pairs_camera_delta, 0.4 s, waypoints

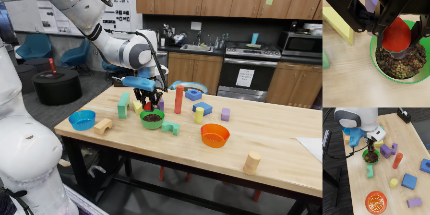R -61 2 832, -1 86 51, 90 24 -37, 44. Camera 505, 2 -86 -50

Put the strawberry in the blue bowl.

position x=-167 y=-23 z=-36 rotation rx=-0.7 ry=+0.9 rz=+0.9 grip=-40
